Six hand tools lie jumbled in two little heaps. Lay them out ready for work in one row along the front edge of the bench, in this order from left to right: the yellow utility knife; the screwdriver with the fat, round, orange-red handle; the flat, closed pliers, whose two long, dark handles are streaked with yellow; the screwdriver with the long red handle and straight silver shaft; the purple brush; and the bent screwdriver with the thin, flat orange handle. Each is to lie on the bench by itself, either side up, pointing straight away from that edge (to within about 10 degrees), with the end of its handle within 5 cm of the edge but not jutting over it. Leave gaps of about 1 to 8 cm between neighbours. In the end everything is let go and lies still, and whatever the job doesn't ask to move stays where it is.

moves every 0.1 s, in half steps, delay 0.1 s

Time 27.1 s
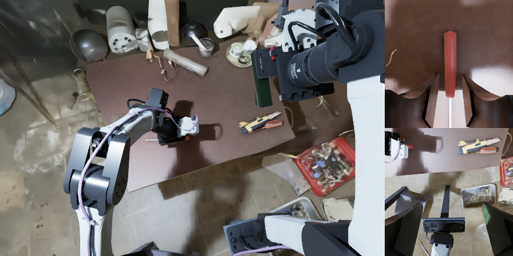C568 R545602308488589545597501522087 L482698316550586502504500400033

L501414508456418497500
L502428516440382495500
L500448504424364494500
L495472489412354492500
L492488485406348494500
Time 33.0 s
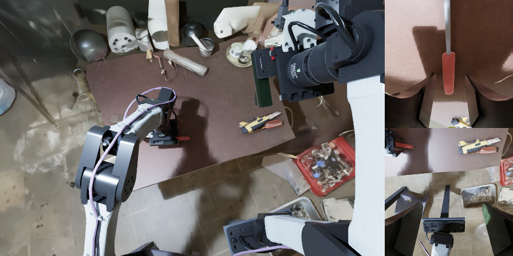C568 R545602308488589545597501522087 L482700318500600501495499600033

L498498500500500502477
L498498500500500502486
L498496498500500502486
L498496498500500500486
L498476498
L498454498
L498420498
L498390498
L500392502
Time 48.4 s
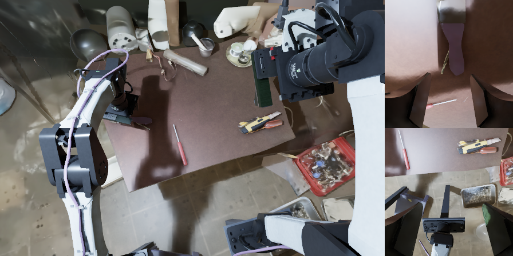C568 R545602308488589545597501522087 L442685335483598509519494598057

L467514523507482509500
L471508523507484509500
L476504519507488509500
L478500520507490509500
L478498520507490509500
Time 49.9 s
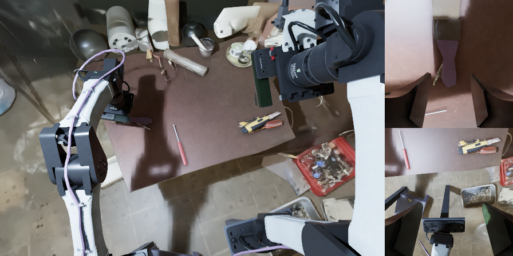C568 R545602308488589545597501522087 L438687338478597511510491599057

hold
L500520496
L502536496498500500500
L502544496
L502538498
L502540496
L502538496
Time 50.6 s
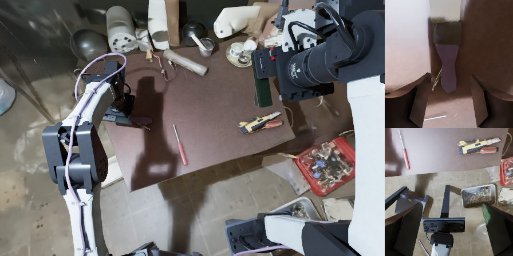C568 R545602308488589545597501522087 L438691338478597511510491599057

L502536496
L502536496
L503532494
L503530494
L503530494
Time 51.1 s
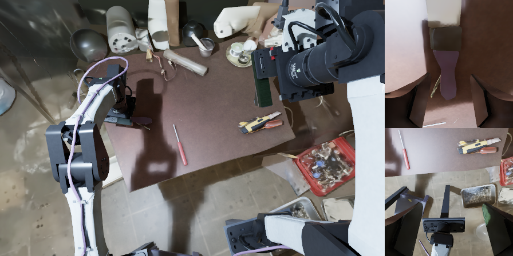C568 R545602308488589545597501522087 L438695339478597511510491599057

L503528494
L503528492
L503522492
L503518492
L503516492
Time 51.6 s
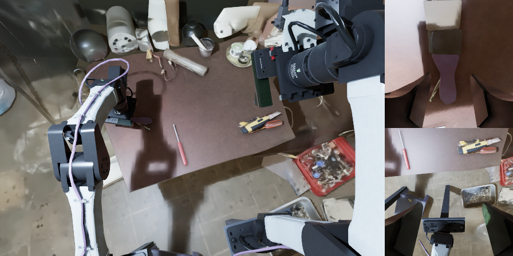C568 R545602308488589545597501522087 L438697339478597512510490599057

L503516492
L503516490
L503514492
L503510494
L502504498
hold
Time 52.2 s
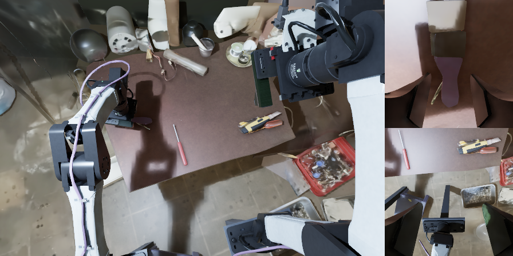C568 R545602308488589545597501522087 L438699338478597510510492599057

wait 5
L500506498
L500504498498500500460
L500504498498498500460
L500504500500498500460
L500502502500500500469
L500502502500500500469
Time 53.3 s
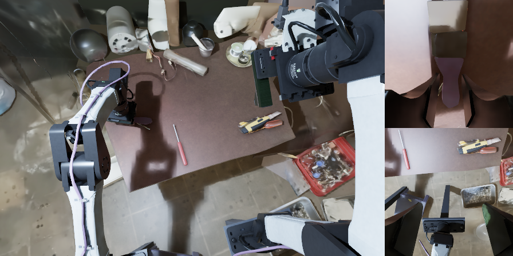C568 R545602308488589545597501522087 L438699338478597510510492599032

L500502502500500500469
L500480502
L500458502
L500426500
L500394502
L499398506
L499410510
L500426504
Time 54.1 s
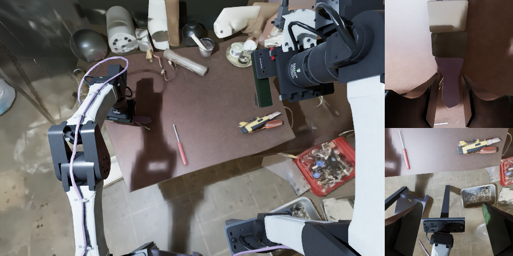C568 R545602308488589545597501522087 L438695337478597507509495599032

L499428508508500501490
L499428512510500501490
L500428514510500501490
L498432514510500501490
L498444516510500501490
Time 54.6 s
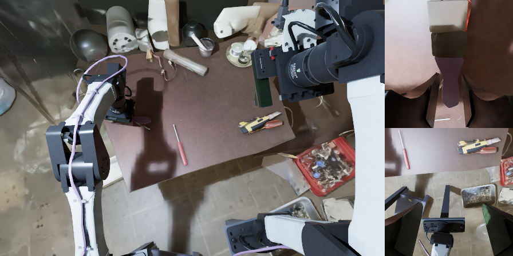C568 R545602308488589545597501522087 L438692336478597506509496599032

L499466512506500501490
L500490504
L500506498
L500512496
L500512498
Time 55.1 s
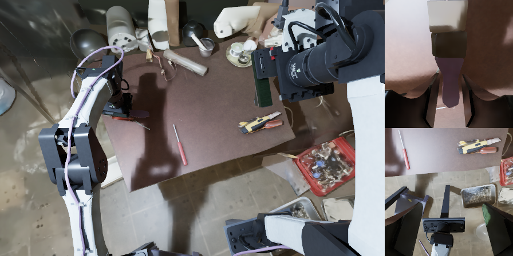C568 R545602308488589545597501522087 L438685338478597510509492599032

L500510498
L500510500
L500510500
L500510500
L500510500
L500510498
L500510498
L500512498
L500510498
L528512487498514498490
L557510476496526498490
L568510471496532496490
L583490477501542494490
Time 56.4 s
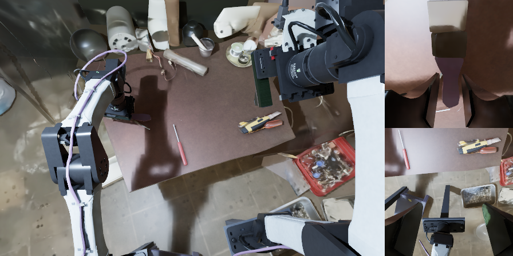C568 R545602308488589545597501522087 L441689335478597506513496599032

L588470488509546493490
L577456497511542491490
L581454495513544489490
L587458494513548489490
L576464488509542489490
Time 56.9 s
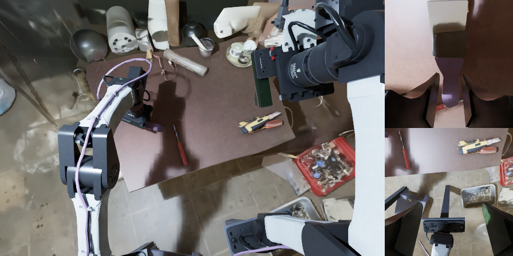C568 R545602308488589545597501522087 L455691329480598508536500593032

L584466487509546489490
L588466486509548489490
L576466486509542489490
L584464487511544489490
L588464486511548489490
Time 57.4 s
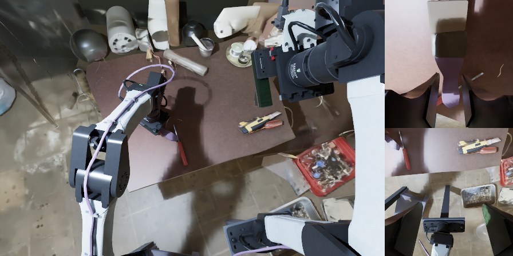C568 R545602308488589545597501522087 L469691323485598511558500582032

L574464488511542489490
L582464487511546489490
L586466484511548489490
L572466488511542489490
L582468485511546489490
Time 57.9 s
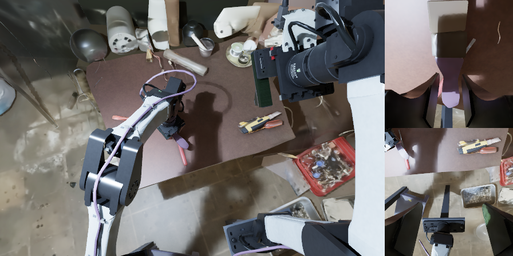C568 R545602308488589545597501522087 L483691319489598515576499565032

L586470485511548489490
L572470490511542489490
L568484489509542489490
L557496492509540491490
L551504494509540491490
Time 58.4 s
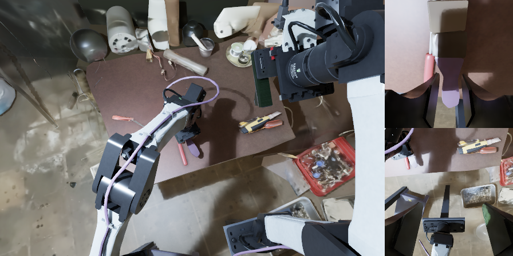C568 R545602308488589545597501522087 L495691315493598519589498545032

L541506495507532491490
L531514495505524491490
L521520496503516492490
L515526496503512492490
L513530495501510494490
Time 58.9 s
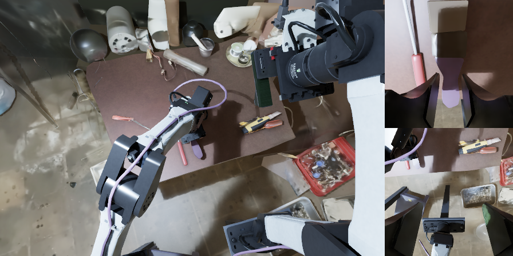C568 R545602308488589545597501522087 L499692315497597523594495534032

L513532493499510494490
L513534493499508494490
L513532491499508494490
L513528493501508494490
L511522491499508494490
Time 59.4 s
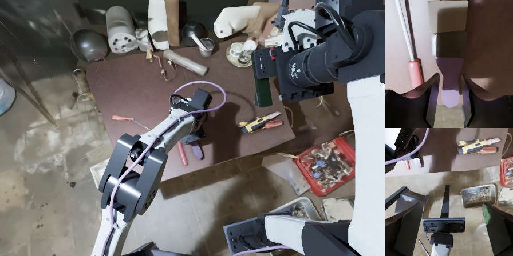C568 R545602308488589545597501522087 L499696315497597523594495533032

L511520489499508494490
L511518489499508494490
L511516489499508494490
L511516489499508494490
L509514489499508494490
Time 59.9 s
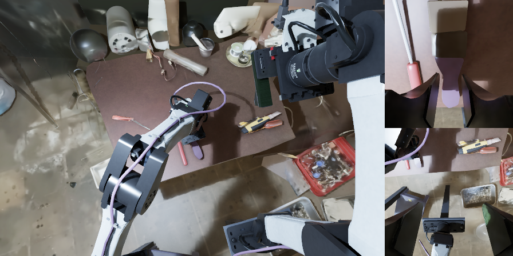C568 R545602308488589545597501522087 L500697315498597524594494533032

L509512491498508496490
L509504495498506496490
L508500501
L504500500
hold
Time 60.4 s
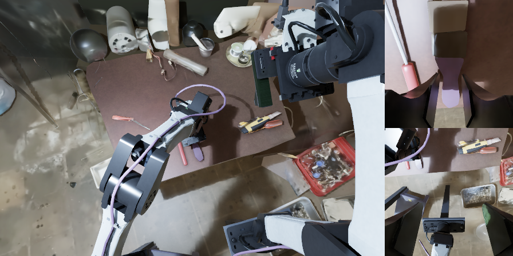C568 R545602308488589545597501522087 L501698314501597523595492530032

hold
hold
L498500500500500502519
L500500500500500502519
L500498502500500500517
hold
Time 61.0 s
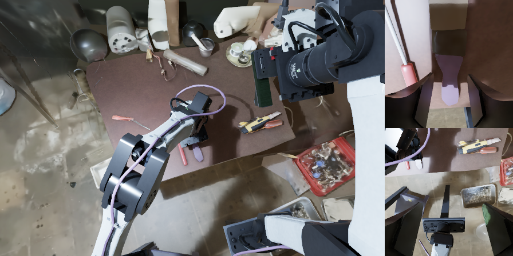C568 R545602308488589545597501522087 L501699313501597522595492529049

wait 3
L496452502
L494408499
L473402505500514504495
L454402511501530506495
L440412517501544508500
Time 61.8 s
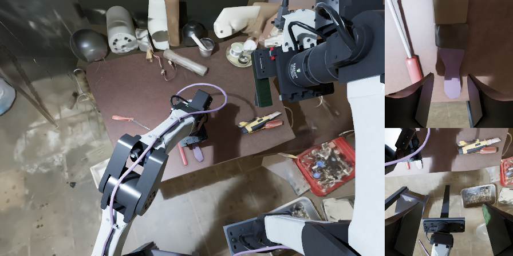C568 R545602308488589545597501522087 L500695313500598520597495525047

L426426518499550508500
L424438516497554510500
L426440514497556508500
L430442518499560508500
L431444520499560506500
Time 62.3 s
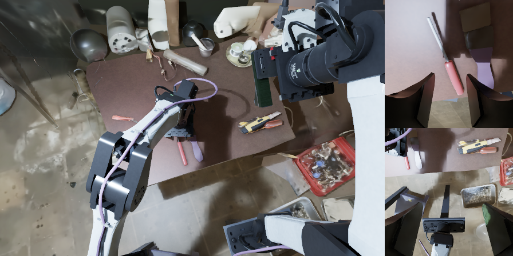C568 R545602308488589545597501522087 L486690316499599517600502496045

L429448522499560506500
L429450522497560506500
L429456522497560506500
L429462520495560506500
L428472518493560505500
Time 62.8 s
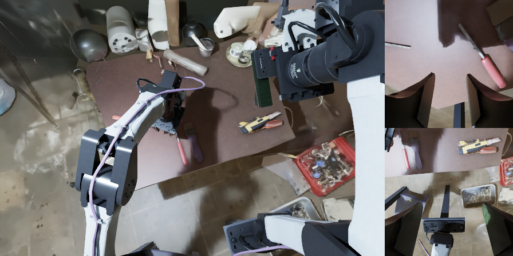C568 R545602308488589545597501522087 L473686321500599515592506462045

L428478516491560507500
L428486516491560507500
L430494512489560507500
L430500510485562506500
L430500512485560506500
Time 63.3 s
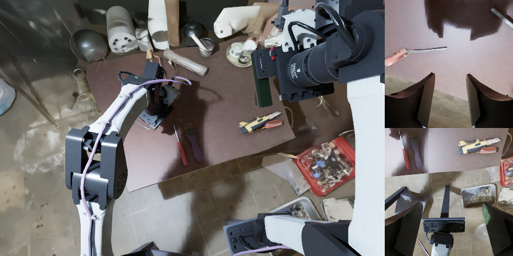C568 R545602308488589545597501522087 L459683327500599514573510433045

L432498515487560507500
L432496511485560504500
L436496511485562504500
L436498513485560504500
L437500509486560502500
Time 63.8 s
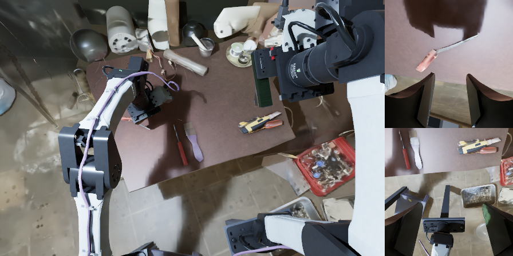C568 R544602308488589545597501522087 L446683333499599510545510411045

L441502509484560502500
L458502499486544500500
L464506498486540500500
L471506493486538500500
L470508497486536498500
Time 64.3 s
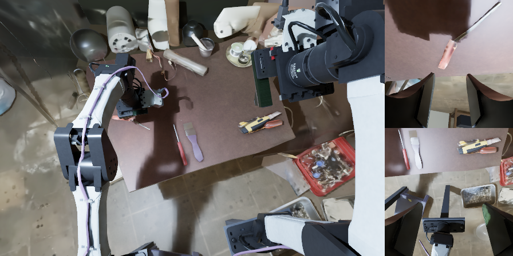C568 R544602308488589545597501522087 L436684338499600507516507402045

L473506491488526499500
L477510487488522499500
L483512486488520499500
L489514489490520499500
L489516489490520499500
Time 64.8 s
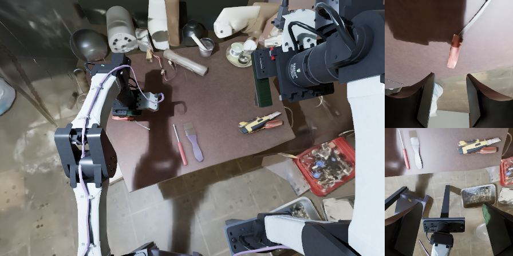C568 R544602308488589545597501522087 L433685341499600505499505400045

L485516488490518499500
L483518490490516499500
L485514490490512497500
L487506487492506497500
L492500483492502497500
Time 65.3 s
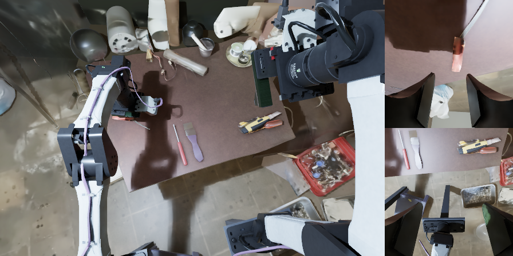C568 R544602308488589545597501522087 L431689342499600503489503401045

L494498481492500497500
L496498481492500497500
L494498481492500497500
L496498483492498497500
L495496487
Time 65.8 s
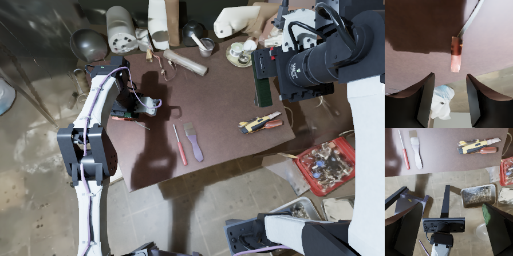C568 R544602308488589545597501522087 L431689341499600501487501401045

L499496494
hold
hold
hold
L500504500
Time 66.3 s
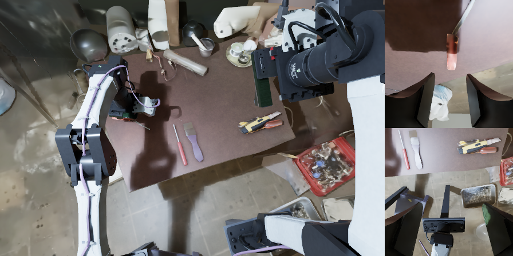C568 R544602308488589545597501522087 L430688340500600500488500401045

L500506500
hold
hold
hold
hold
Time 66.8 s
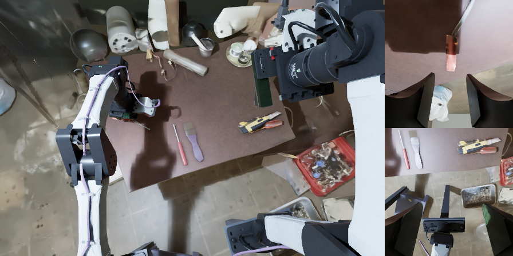C568 R544602308488589545597501522087 L430688339500600499488499401045

hold
L498520502
L496534502
L494546501502498502500
L494544499
L494542503
L495534508
L495532506
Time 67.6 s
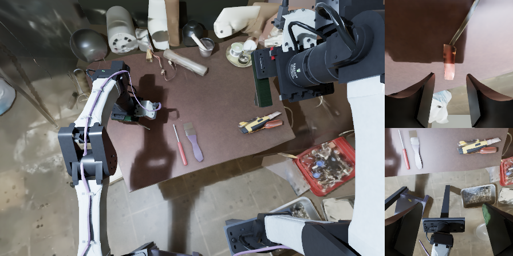C568 R544602308488589545597501522087 L430694339500600498488499401045

L494532503
L494530501
L494528501
L494528501
L494526501
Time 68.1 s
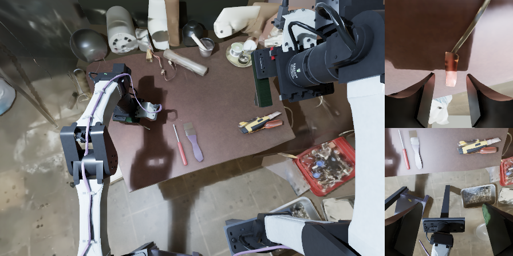C568 R544602308488589545597501522087 L430697340500600499488499401045

L494524499
L494520499
L494516499
L494512499
L494512499
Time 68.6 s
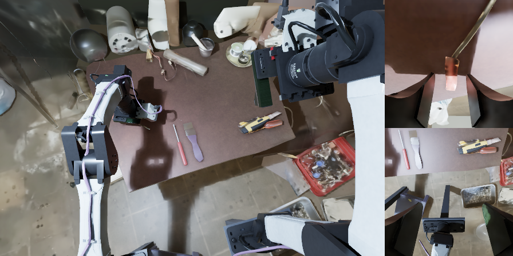C568 R544602308488589545597501522087 L430699340500600499488499401045

L494512499
L494508499
L494506501
L496506502
L496506502
L496506502
L496506502
L496506502
L496506500
L498506498
L498506498
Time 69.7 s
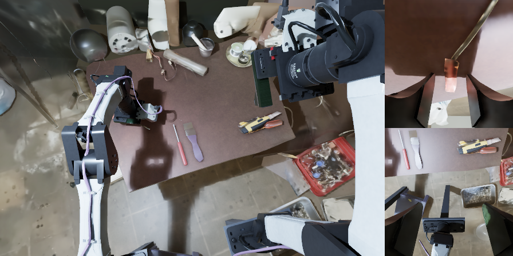C568 R544602308488589545597501522087 L430700339500600499489499401045

L498506498
L498508498
L498508498
L498508498498500500460
L498508498498500500460
L500500500500500500473
L500500500500500500484
L500500500500500500484
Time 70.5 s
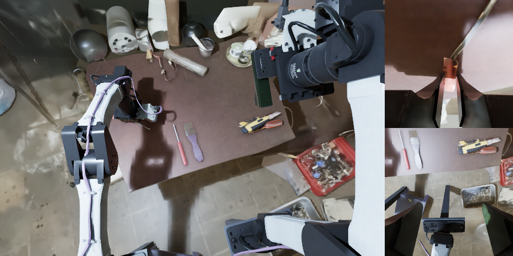C568 R544602308488589545597501522087 L430700339499600499489499401018

L500500502500500500484
L502480502
L502460502
L500428502
L500398502
L502402502
L500420498
L501440490
L501444492
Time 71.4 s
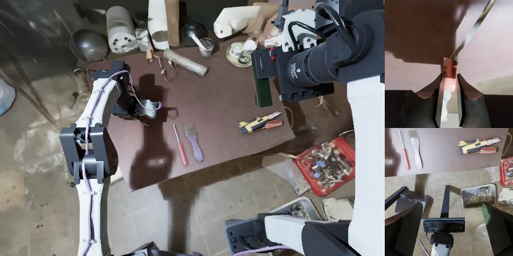C568 R544602308488589545597501522087 L430694340499600499489499401018

L502444498
L502444500
L502446502
L502454504
L501462506
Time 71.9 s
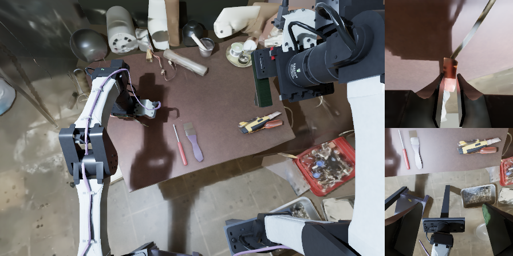C568 R544602308488589545597501522087 L430691339499600497489497401018

L501476506
L500492502
L500504500
L502508500
L502508500
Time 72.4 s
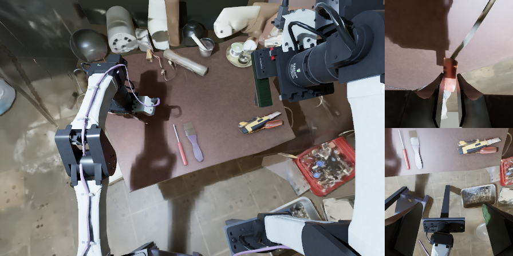C568 R544602308488589545597501522087 L430686339499600499489499401018

L502508500
L500508500
L500508500
L500508500
L500508500
L500508500
L521506490500484498490
L540506480502468498490
L557502472502454498490
L571488480508448497490
L578478489512444497490
L574478486513440495490
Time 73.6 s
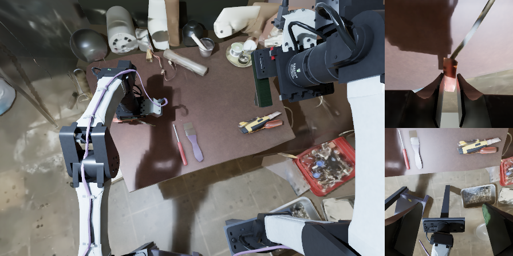C568 R544602308488589545597501522087 L437689333499600496510496401018

L572484484511438495490
L573490480509438493490
L577492478507438493490
L581492477507438493490
L583490479507438493490
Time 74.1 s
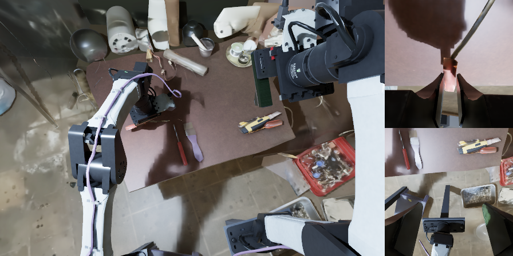C568 R544602308488589545597501522087 L450688328500600498543499410018

L583490479507438491490
L583488479507438491490
L583490479505438491490
L587490482505438491490
L589490482505438491490
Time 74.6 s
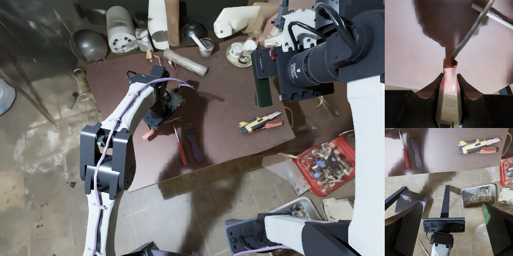C568 R544602308488589545597501522087 L464688322502600500572499431018

L589490480503438490490
L589490480503438490490
L591490482503438490490
L590490484503438490490
L590488484503438490490
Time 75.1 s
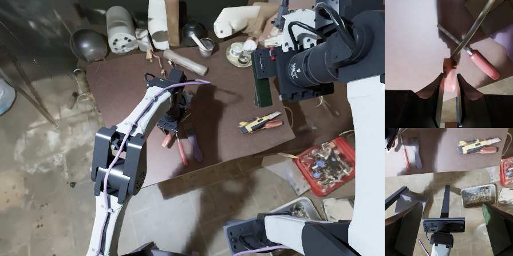C568 R544602308488589545597501522087 L480688318503600501592497460018

L592488486503438490490
L592488488503438490490
L594488490503438488490
L593490494503438488490
L595492499503438488490
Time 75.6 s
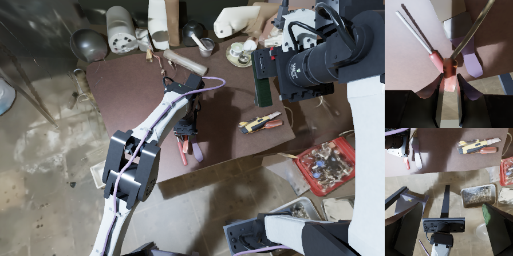C568 R544602308488589545597501522087 L495688313504600502600496495018

L597496501503438488490
L596504505503438488490
L570510504501454490490
L556530504499458492490
L545546507497460492490
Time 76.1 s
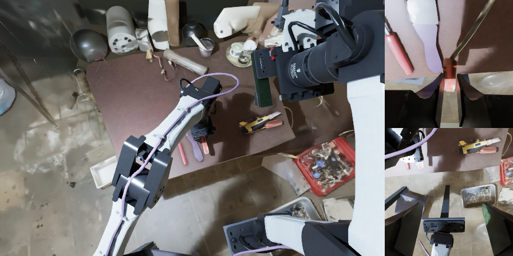C568 R544602308488589545597501522087 L510685311507600506596492527018

L542554507497462492490
L532562506497474494490
L526560501498484496490
L519560496496492498490
L513560493
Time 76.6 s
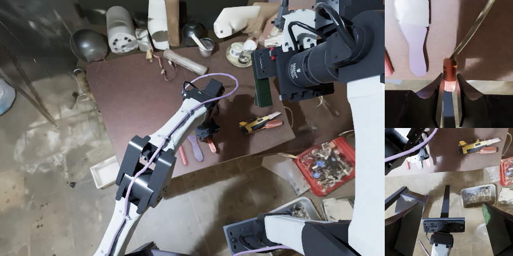C568 R544602308488589545597501522087 L514689313509599508589488544018

L509564489
L507564489
L507562489
L508558487
L506554487
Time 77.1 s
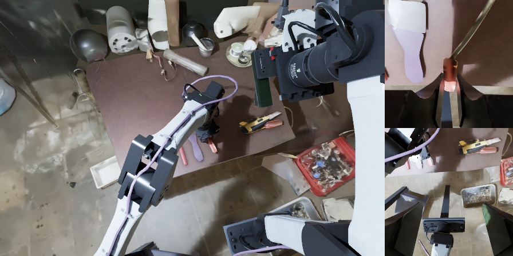C568 R544602308488589545597501522087 L515692314509599508588488545018

L506550485
L504546484494502499490
L504546484494502499490
L504544482494502499490
L506540487
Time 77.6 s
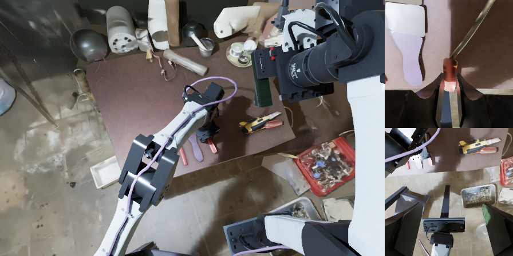C568 R544602308488589545597501522087 L515694314509599509588488546018

L506536487
L503526488
L503512494
hold
L502496502
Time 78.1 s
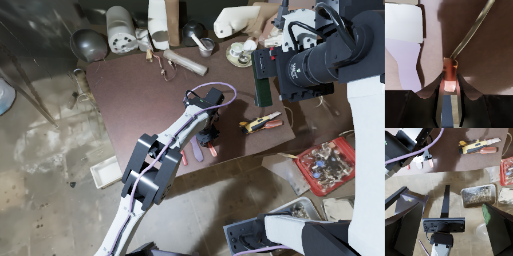C568 R544602308488589545597501522087 L515699312510599506589489545018

hold
hold
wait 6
R505528507494512503470 L500498502500500500519
R511558513487524507470 L500498502500500500519
R510562515487526507483 L500498502500500500516
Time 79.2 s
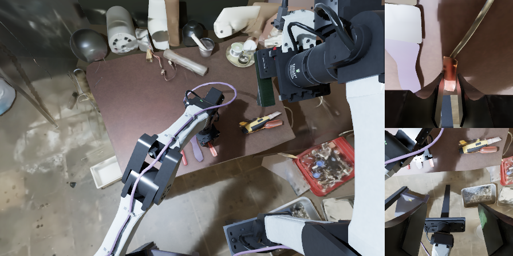C568 R544604308489590543598502521066 L516699312510599506589488545027

R514558522491530507500 L496468500
R513552530495530508500 L494438499
R515562532491534507500 L490410497
R513544526494526503500 L492412499
R513546528494526503500 L474400495508502501500
